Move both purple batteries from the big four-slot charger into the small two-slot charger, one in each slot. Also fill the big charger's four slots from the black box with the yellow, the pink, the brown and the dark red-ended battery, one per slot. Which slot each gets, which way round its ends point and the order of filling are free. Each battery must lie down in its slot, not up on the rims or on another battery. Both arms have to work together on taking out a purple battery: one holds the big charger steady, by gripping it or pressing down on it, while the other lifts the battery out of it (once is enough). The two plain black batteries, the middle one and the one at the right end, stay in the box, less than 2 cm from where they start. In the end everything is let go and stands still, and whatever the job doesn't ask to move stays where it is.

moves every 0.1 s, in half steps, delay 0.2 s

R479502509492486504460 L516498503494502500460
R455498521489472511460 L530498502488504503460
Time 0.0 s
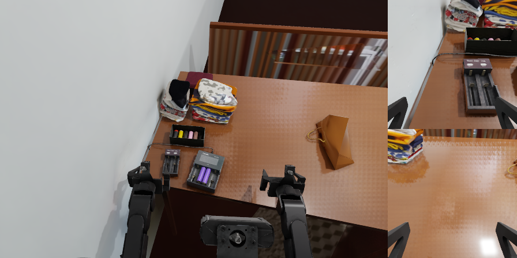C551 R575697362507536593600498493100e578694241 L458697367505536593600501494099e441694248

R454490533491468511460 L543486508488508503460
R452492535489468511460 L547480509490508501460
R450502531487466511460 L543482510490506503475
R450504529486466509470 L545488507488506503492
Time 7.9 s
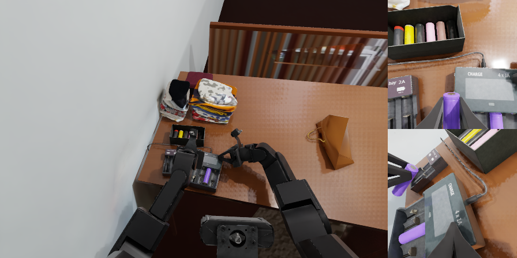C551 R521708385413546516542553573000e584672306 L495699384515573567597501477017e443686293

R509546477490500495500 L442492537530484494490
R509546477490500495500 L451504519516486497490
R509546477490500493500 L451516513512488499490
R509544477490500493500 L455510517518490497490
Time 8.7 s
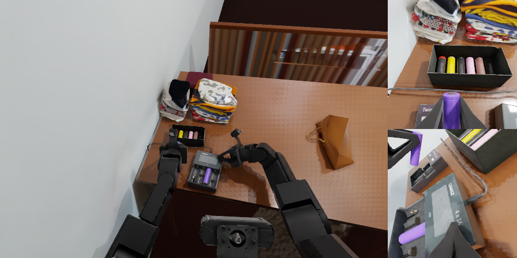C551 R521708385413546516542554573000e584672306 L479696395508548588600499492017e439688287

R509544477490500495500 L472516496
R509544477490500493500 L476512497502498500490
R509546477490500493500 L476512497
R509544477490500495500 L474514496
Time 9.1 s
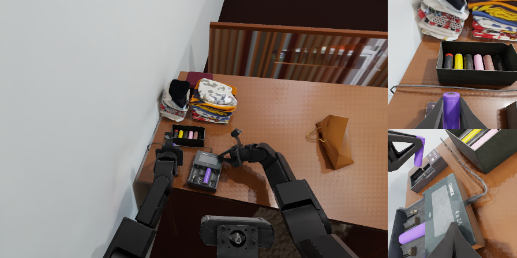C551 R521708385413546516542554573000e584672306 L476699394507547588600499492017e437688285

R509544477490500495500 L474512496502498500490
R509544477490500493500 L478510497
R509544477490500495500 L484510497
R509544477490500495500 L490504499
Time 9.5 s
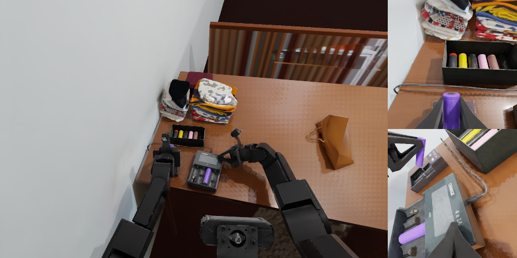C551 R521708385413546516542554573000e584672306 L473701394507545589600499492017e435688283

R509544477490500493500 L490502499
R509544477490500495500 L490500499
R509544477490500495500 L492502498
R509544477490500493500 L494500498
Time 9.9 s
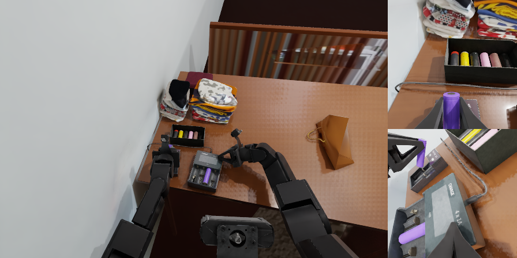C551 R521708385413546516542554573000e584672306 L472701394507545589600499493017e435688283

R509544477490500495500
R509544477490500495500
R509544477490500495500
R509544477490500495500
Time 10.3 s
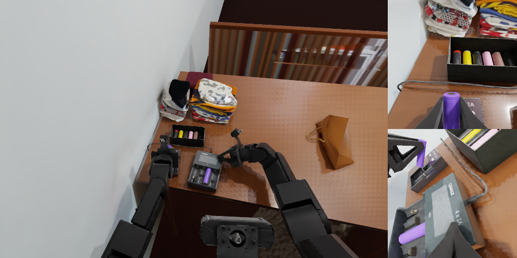C551 R521708385413546516542554573000e584672306 L471702394507545589600499493017e434688282

R509544477490500495500 L498504500
R509544477490500495500 L494508500
R509544477490500493500 L494514498
R509544477490500493500 L494522496496500502490
R509544477490500495500 L496528494494500500490
R509544477490500495500 L498526494494500500490
R509544477490500495500 L497530488492498502490
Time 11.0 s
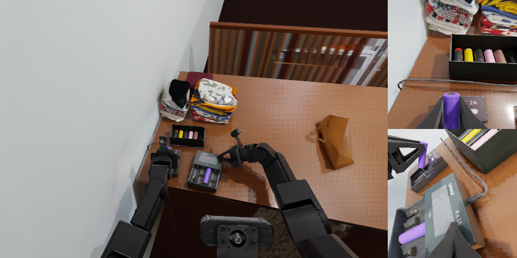C551 R521708385413546516542554573000e584672306 L470704394507545589600499493017e434688282

R509544477490500495500 L497536482488498503490
R509544477490500495500 L498546474482500503490
R509544477490500495500 L498556468478500503490
R509546477490500493500 L496552472482500503490
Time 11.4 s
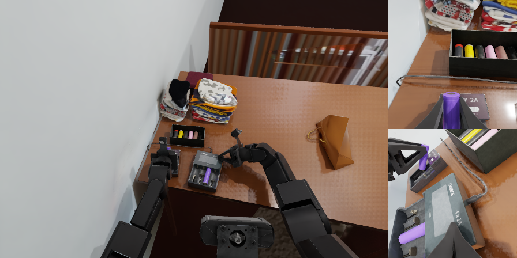C551 R521708385413546516542554573000e584672306 L470705393507548588600499493017e434688282

R509546477490500495500 L494558470478500505490
R509544477490500495500 L494562466474500506490
R511544477490500493500 L494564468476498505490
R509544477490500493500 L494562470480498505490
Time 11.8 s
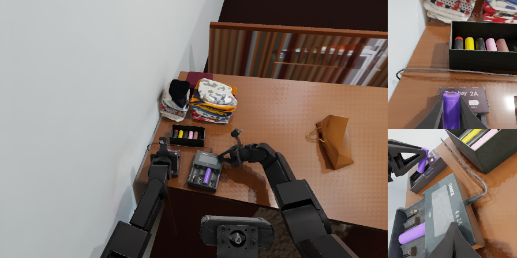C551 R521708385413546517542553573000e584672306 L470707391507553584600499493017e434688282

R509544477490500493500 L496564468474500506490
R509544477490500495500 L496566462468500504490
R509544477490500495500 L496566462468500504490
R511544477490500493500 L496566460468500506490
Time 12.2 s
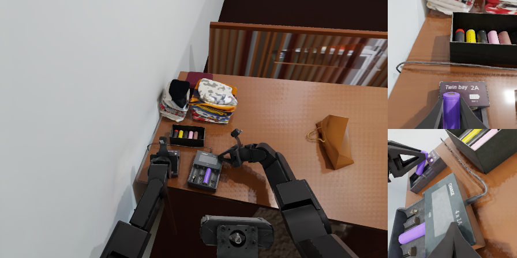C551 R521708385413546516542553573000e584672306 L470707390506558581600499493017e434688282

R509544477490500495500 L496564466474500506490
R509544477490500495500 L496562470480500505490
R509544477490500495500 L496562470482500505490
R511544477490500493500 L496562472484500503490
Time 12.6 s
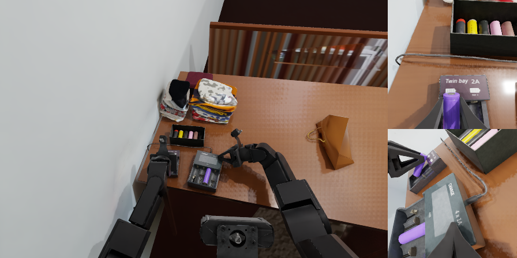C551 R521708385413546516542553573000e584672306 L470708388506565576600499493017e433688283

R511544477490500493500 L496562472484500503490
R509544477490500495500 L496562472484500505490
R509544477490500495500 L498560472484500505490
R511544477490500495500 L496562470482500505490
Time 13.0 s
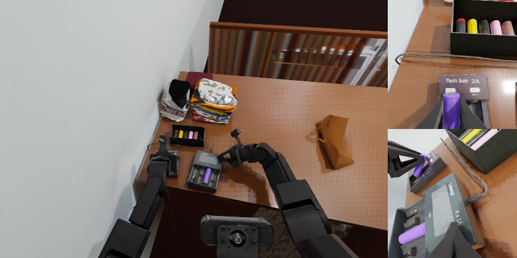C551 R521708385413546516542553573000e584672306 L470708388506565575600499494017e433688283

R509544477490500495500 L498568466480500505490
R511544477490500493500 L498574462478498505490
R511544477490500493500 L498574462478498505490
R509544477490500495500 L500578458476498505490
R509544477490500495500 L501582454476498505490
R509544477490500495500 L501584452476498505490
R509544477490500495500 L499586448474500504490
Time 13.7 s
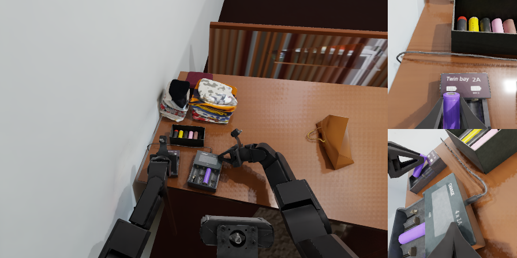C551 R521708385413546516542553573000e584672306 L469709388505566575600499494017e433688283

R511546477490500495500 L499586442472500504490
R509544477490500495500 L498584438472500504490
R509544477490500493500 L501584442474500504490
R511544477490500493500 L501582450476500503490
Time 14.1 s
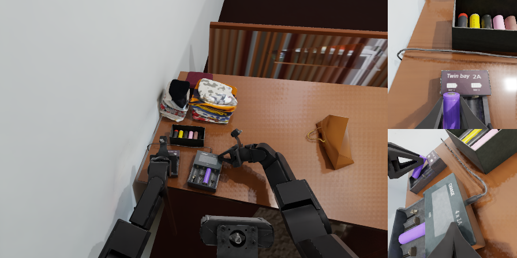C551 R521708384413546517542553573000e584672306 L469709386504568573600500495017e433688283

R509544477490500493500 L502570460480500503490
R509544477490500493500 L502560468484500503490
R509544477490500493500 L504552472486502503490
R511544477490500495500 L504552472486502503490
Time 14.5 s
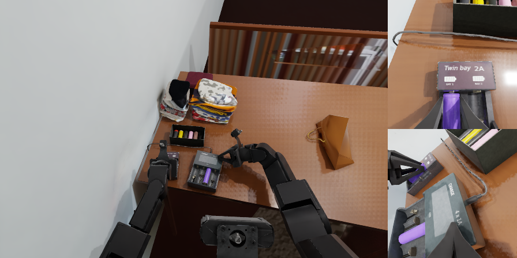C551 R521708384413546516542553573000e584672306 L469713383503572569600500495017e433688281

R509544477490500495500 L502552472486500503490
R511544477490500493500 L504552472486500503490
R511544477490500495500 L501540480486500501490
R509544477490500495500 L497530490486498501490
R509544477490500495500 L502526502488498501490
R511544477490500495500 L505522512492502500490
R511544477490500495500 L509520519494504500490
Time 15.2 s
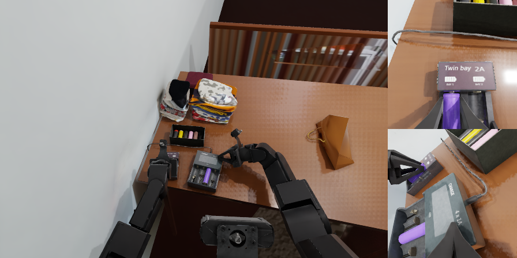C551 R521708384413546516542553573000e584672306 L469713383503573568600500496017e433688282

R511546477490500493500 L509516523494504500490
R509546477490500493500 L509516514494502500514
R511544477490500495500 L506516502494500502507
R511544477490500495500 L508516496496500500505
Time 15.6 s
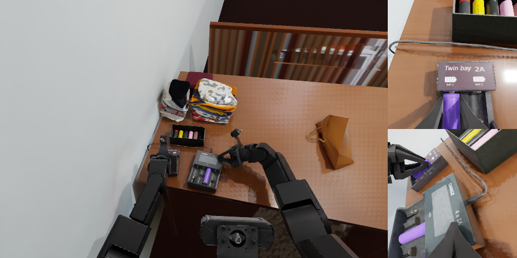C551 R521708384413546516542553573000e584672306 L469713387505574567600499494017e433687286

R511544477490500495500 L508516496
R511544477490500495500 L506516494
R511544477490500495500 L506516494
R511546477490500495500 L504510498
R511546477490500493500 L504502500
R511546477490500493500 L504474498
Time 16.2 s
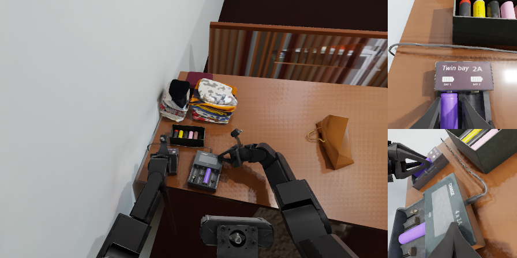C551 R521708384413546516542553574000e584672306 L469713388504574567600500494023e433686287

R511544477490500493500 L504448496
R511544477490500493500 L536436492502506500500
R511544477490500493500 L562434490504510500500
R511544477490500493500 L560444494506510498500
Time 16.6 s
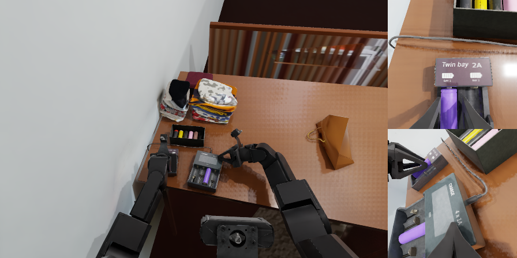C551 R521708384413546516542553574000e583672306 L469713386503578562600500495023e433686288

R511544477490500493500 L568452494506512496500
R511544477490500495500 L575460488502512498500
R511544477490500495500 L585460485500512498500
R511544477490500493500 L566462494504510496500
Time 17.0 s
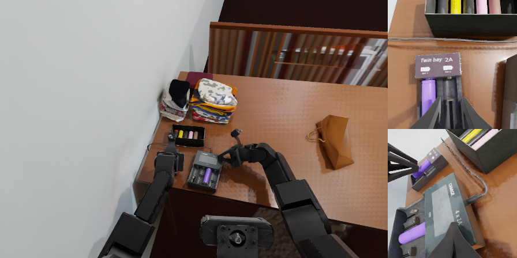C551 R521708384413546516542553574000e583672306 L478707382505581559599502489023e436686289

R511544477490500493500 L562466494506510496500
R511544477490500495500 L567476486500510498500
R511544477490500495500 L587476481500512498500
R511544477490500495500 L568472492504510496500
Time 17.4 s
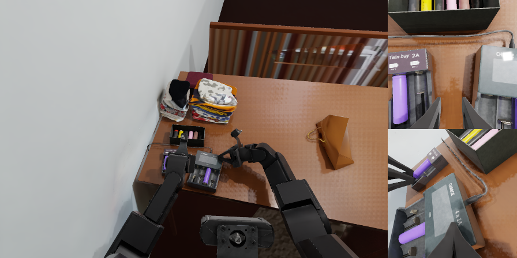C551 R521708384413546516542553574000e583672306 L489705378508583556599502483023e441687291

R511544477490500495500 L556480495502510496500
R511546477490500493500 L552486493500508498500
R511544477490500495500 L558486493502508498500
R511544477490500495500 L556488493502508498500
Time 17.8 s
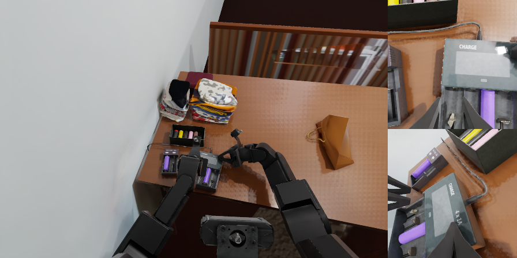C551 R521708384413546516542553574000e583672306 L500705374512584553597501477023e447688292

R511546477490500495500 L540488496500506498500
R511544477490500495500 L524486503
R511546477490500493500 L518490507502504500500
R511544479490500493500 L516494507500502500500e501490520
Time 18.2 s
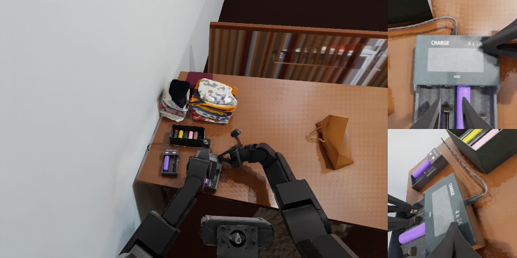C551 R521708384412546516541553574000e583672306 L507706371514585550596500473023e451688292

R511544479490500493500 L518498505e499490522
R511544479490500493500 L514498507500504500500
R511544477490500493500 L512500507498502500500
R511544477490500493500 L509500510498500500500
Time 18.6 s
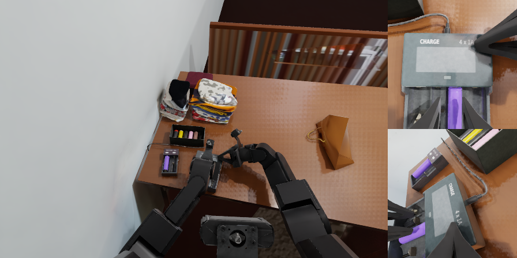C551 R521708384412546516541553574000e583672306 L510708371514587547596499472023e452687294

R511544477490500493500 L511494509
R511544477490500493500 L507488510
R511544477490500493500 L508484508
R511544479490500495500 L508484508
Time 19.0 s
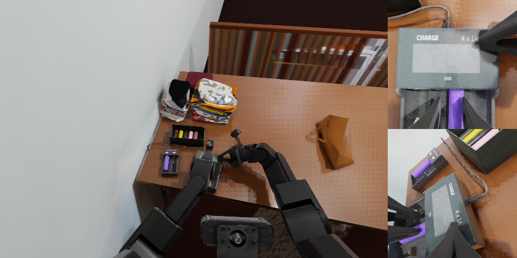C551 R521708384413546516542553574000e583672306 L510710371513588545596500473023e452687295

R511544477490500495500 L508484508
R511544479490502493500 L508484508
R511544479490502493500 L506486506
R511544477490500495500 L506488504
R509544475490500495500 L506494502
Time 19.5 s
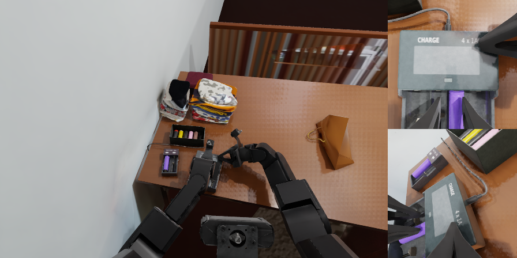C551 R521708384413546516542553574000e583671307 L510710372513588545596500473023e452686295

R511544477490500495500 L506494502
R511546477490500495500 L504496500
R511546477490500495500
R511544477490500495500
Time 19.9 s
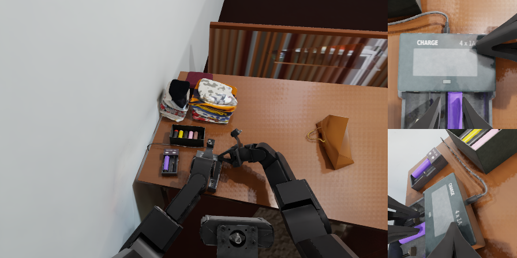C551 R521708384413546516542553574000e583671307 L510709372513588546596500473023e452686296

R511546477490502493500
R511544477490500493500 L502500498
R511544477490500495500 L504502498500502502500
R511544477490500495500 L504504498
R511546477490500495500 L504504498
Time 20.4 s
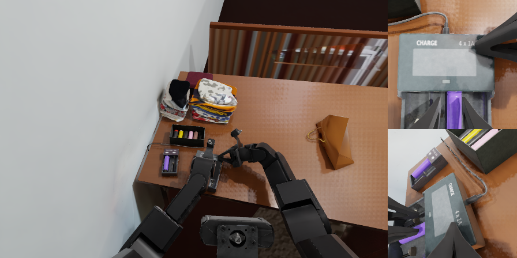C551 R521708384413546516542553574000e583671307 L511709372514588546596500472023e452686296

R511544477490500495500 L500512498498500500500
R511544477490502495500 L500518498496500502500e491494511
R511544477490500495500 L498516498e489492513
R511544477490500495500 L492516502
